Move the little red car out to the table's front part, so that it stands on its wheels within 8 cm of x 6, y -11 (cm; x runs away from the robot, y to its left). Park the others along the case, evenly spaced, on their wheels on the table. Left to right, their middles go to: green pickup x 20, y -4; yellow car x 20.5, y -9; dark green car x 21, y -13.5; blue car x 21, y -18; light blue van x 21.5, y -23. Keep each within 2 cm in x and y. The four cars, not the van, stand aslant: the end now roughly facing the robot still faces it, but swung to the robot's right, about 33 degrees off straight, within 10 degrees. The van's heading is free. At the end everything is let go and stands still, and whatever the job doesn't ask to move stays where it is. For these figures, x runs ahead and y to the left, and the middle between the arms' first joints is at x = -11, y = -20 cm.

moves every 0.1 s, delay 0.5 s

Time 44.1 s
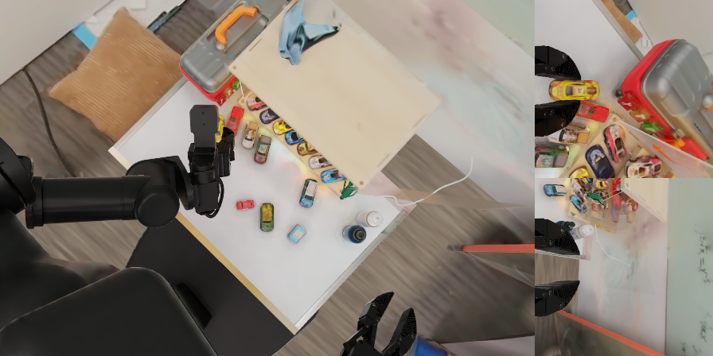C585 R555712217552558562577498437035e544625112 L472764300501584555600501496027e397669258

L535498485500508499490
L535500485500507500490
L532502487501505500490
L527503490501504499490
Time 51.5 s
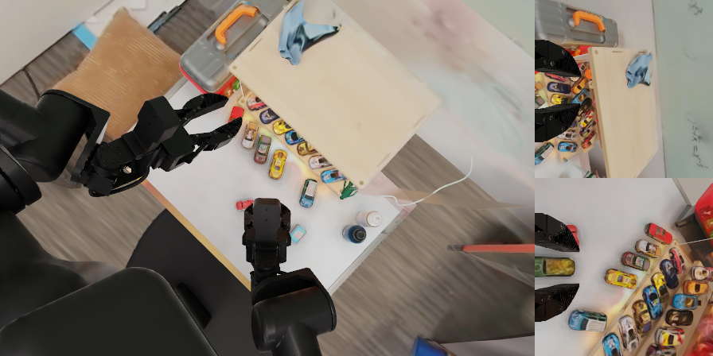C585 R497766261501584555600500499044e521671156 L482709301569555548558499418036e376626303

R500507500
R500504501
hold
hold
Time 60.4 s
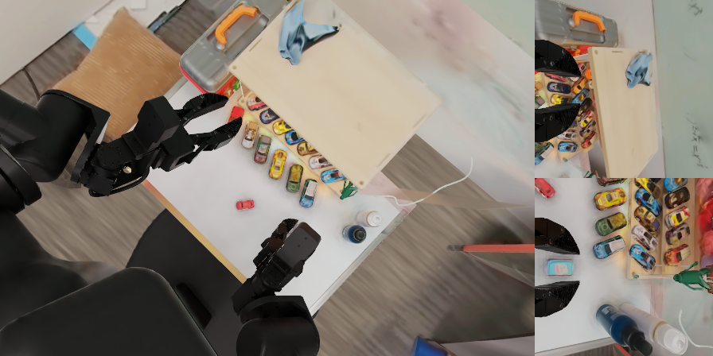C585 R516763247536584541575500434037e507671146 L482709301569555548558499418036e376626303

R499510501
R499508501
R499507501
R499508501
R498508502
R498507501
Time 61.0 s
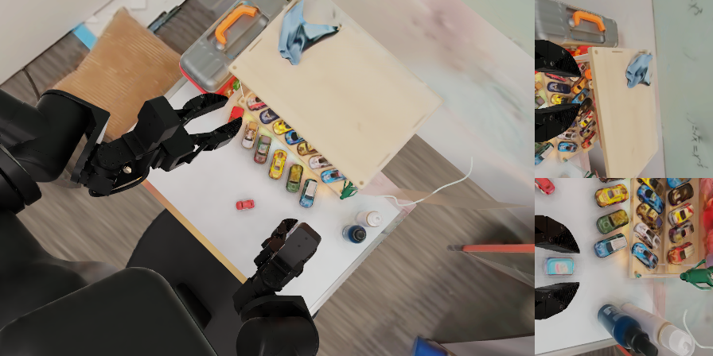C585 R516766247537584540575500433042e507671147 L482709301569555548558499418036e376626303

R499507501
R499504501
R499501502
R499500502
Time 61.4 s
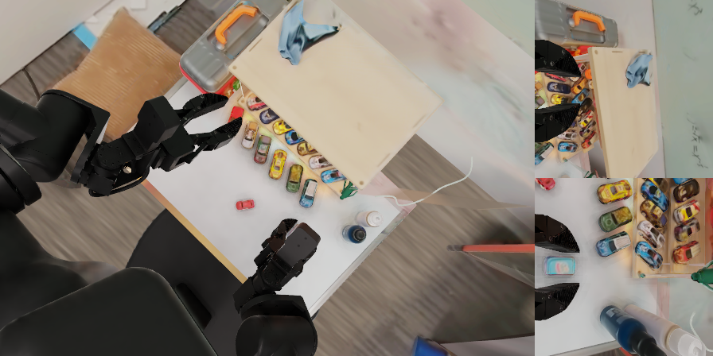C585 R516769247537584541575500433042e506672148 L482709301569555548558499418036e376626303

hold
hold
hold
hold
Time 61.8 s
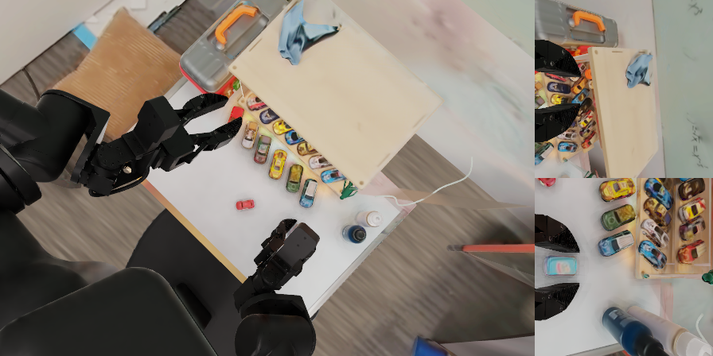C585 R516771247537584540575500433042e506672149 L482709301569555548558499418036e376626303

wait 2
R500500500500500500473
R500500500500500500473
R500500500500500500479
R500500500500500500489
R500500500500500500489
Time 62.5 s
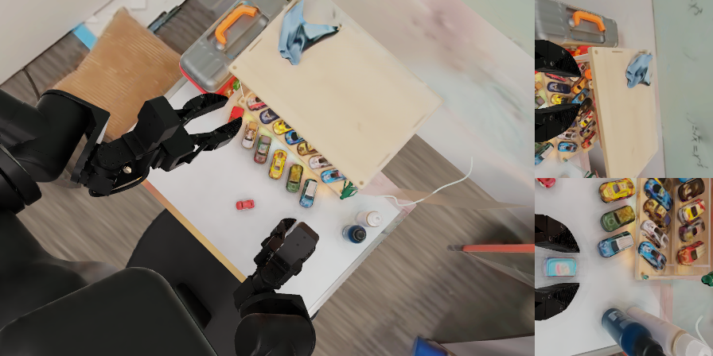C585 R516771247537584541575500434042e506672149 L482709301569555548558499418036e376626303

R500500500500500500489
R500492500
R500484500
R500488500
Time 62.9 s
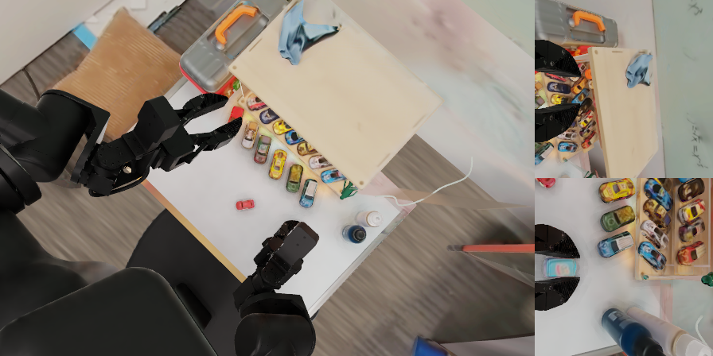C585 R516771247537584541575500434026e506672149 L482709301569555548558499418036e376626303

R501496499
R501500498
R501500498
hold
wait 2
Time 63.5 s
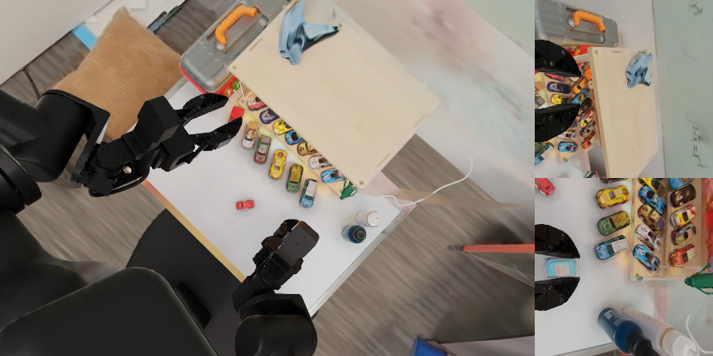C585 R516767248536584541575500434026e507671148 L482709301569555548558499418036e376626303

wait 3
R508500507
R515500514
R524498523500499500490
R526498525500498500490
R524497521
R519499517501499499490
R515501515
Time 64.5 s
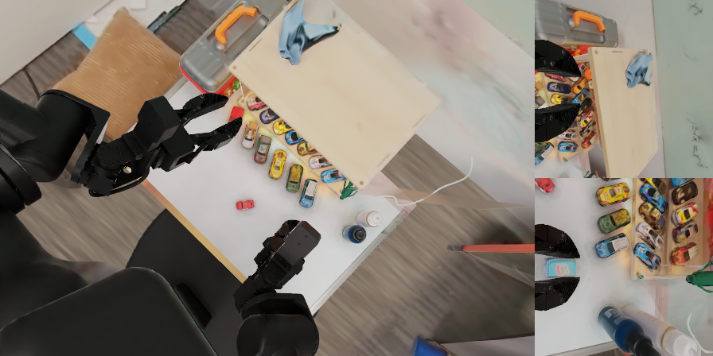C585 R518767249536584540575500434026e508672149 L482709301569555548558499418036e376626303

R515500514
R512500512500499500490
R508502509
R507503507
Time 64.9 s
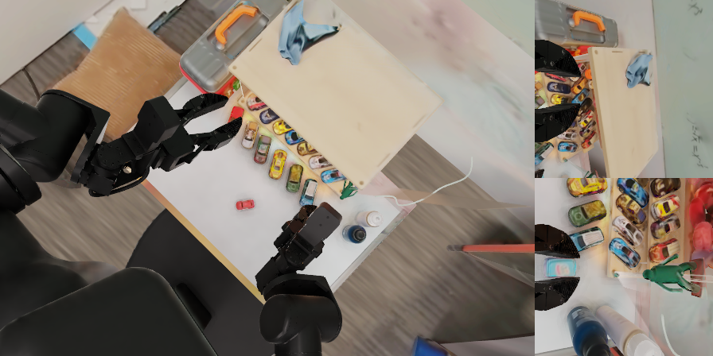C585 R528767258535584541576500436026e513673156 L482709301569555548558499418036e376626303

R505504506e509499507
R503505504e509499506
R502506501
R500508500
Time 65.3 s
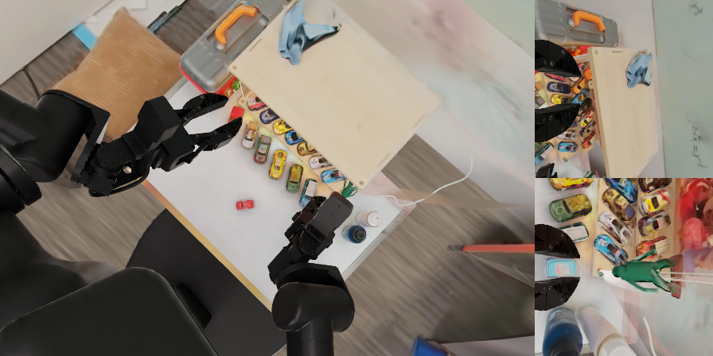C585 R532767261535584542577499436026e515673159 L482709301569555548558499418036e376626303

R499507501
R499503502
R499501502
hold
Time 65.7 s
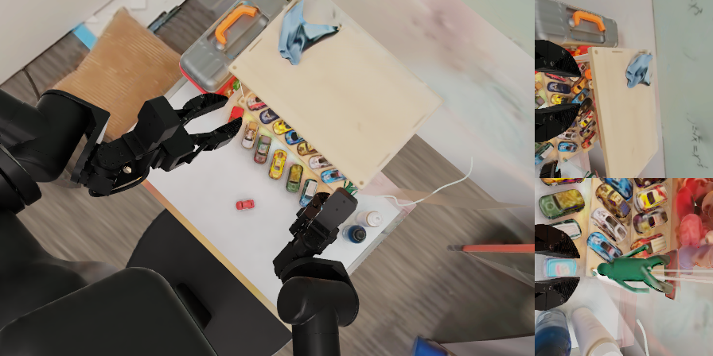C585 R533769263535584542577500436026e517673162 L482709301569555548558499418036e376626303

hold
hold
hold
hold
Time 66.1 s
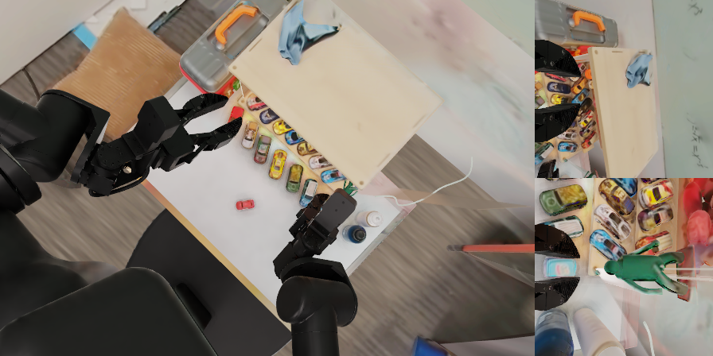C585 R533771262535584541577499436026e517673163 L482709301569555548558499418036e376626303

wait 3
R500500500500499500514
R500500500500499500510
R501500499500500500508
hold
hold
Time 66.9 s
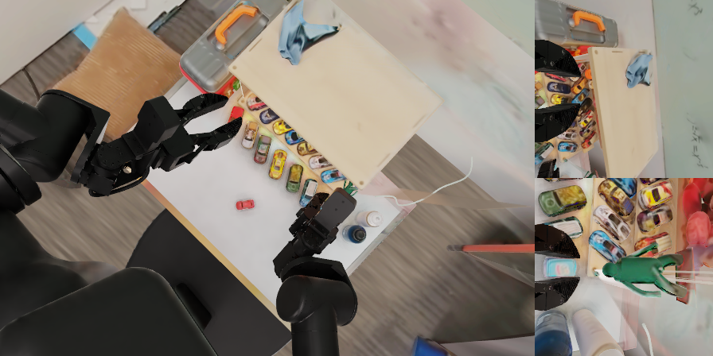C585 R533771263535584542577499436026e517673163 L482709301569555548558499418036e376626303

hold
hold
R500489500
R500479500
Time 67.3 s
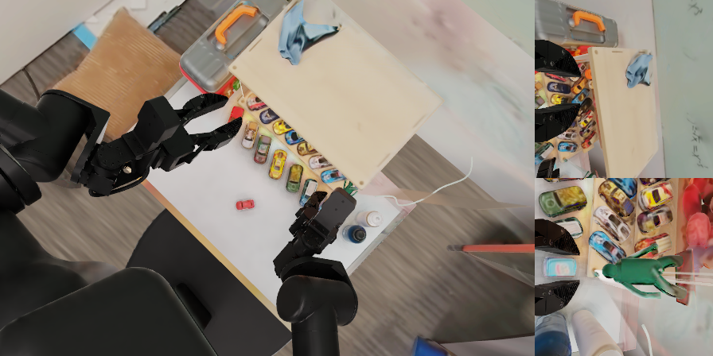C585 R533771263535584542577500437035e517673162 L482709301569555548558499418036e376626303

R500473501
R499472500
R491471497
R484470494
R475471491
R472471489
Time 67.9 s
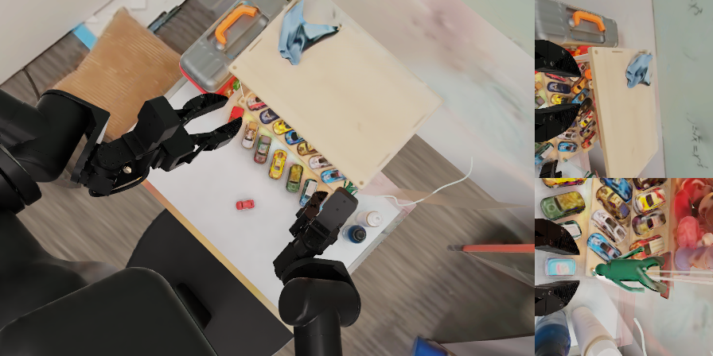C585 R533764263535584542577500437035e518673160 L482709301569555548558499418036e376626303

R474477490
R479483492
R489492496
R495498499
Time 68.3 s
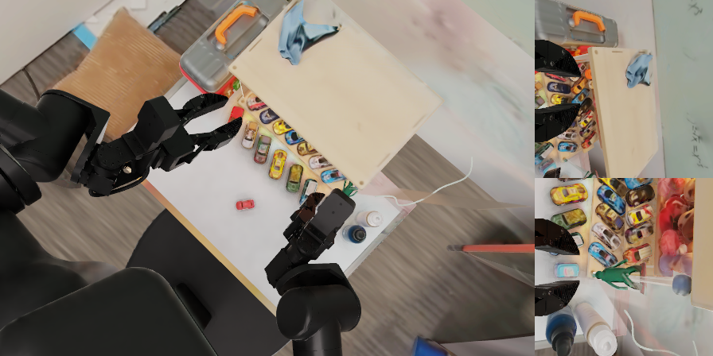C585 R526750260535584542577499436035e517672154 L482709301569555548558499418036e376626303

hold
hold
hold
hold
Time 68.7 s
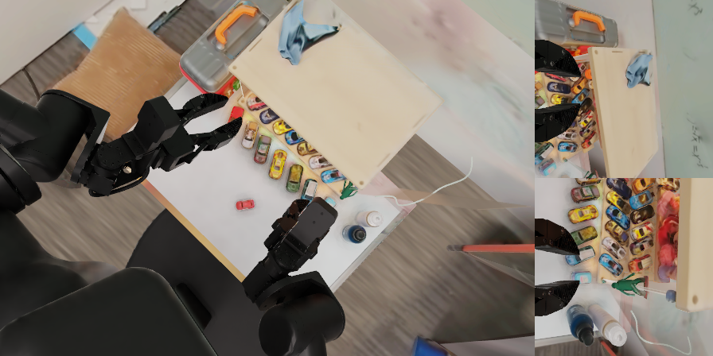C585 R520745257535584542577500436035e515671150 L482709301569555548558499418036e376626303

hold
hold
hold
hold
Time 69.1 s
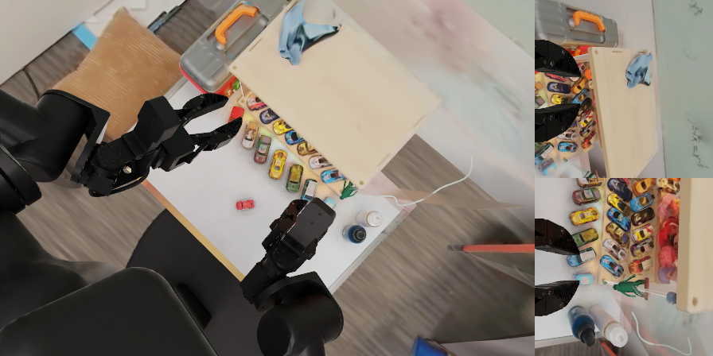C585 R520745257535584542577500436035e515671150 L482709301569555548558499418036e376626303

hold
hold
hold
hold
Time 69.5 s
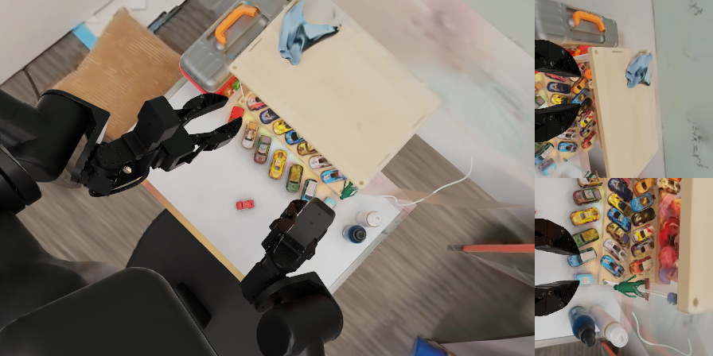C585 R520745257535584542577500437035e515671150 L482709301569555548558499418036e376626303

done
